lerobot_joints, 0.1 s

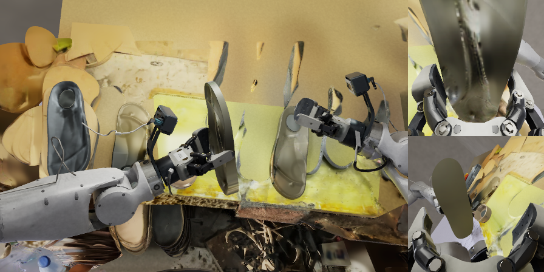R joints -53 -22 40 -87 38 -38 39, 481 -207 206, 40 92 -2, 59 -28 -76, 121. L joints 27 -50 14 -103 -12 -15 26, 415 -54 181, 44 -90 5, -67 -29 69, 94. Camera 144 29 868, 39 -6 -92, -2 -100 6
{"right_j1.pos": -53.5, "right_j2.pos": -22.0, "right_j3.pos": 39.8, "right_j4.pos": -86.8, "right_j5.pos": 37.8, "right_j6.pos": -38.5, "right_j7.pos": 39.3, "right_grip.pos": 96, "left_j1.pos": 27.2, "left_j2.pos": -50.3, "left_j3.pos": 13.9, "left_j4.pos": -102.6, "left_j5.pos": -11.7, "left_j6.pos": -14.7, "left_j7.pos": 26.4, "left_grip.pos": 75}

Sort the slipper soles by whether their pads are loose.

{"right_j1.pos": -58.1, "right_j2.pos": -26.2, "right_j3.pos": 38.3, "right_j4.pos": -90.0, "right_j5.pos": 43.9, "right_j6.pos": -38.0, "right_j7.pos": 34.2, "right_grip.pos": 97, "left_j1.pos": 25.6, "left_j2.pos": -54.2, "left_j3.pos": 11.1, "left_j4.pos": -94.1, "left_j5.pos": -26.2, "left_j6.pos": -27.5, "left_j7.pos": 10.2, "left_grip.pos": 47}
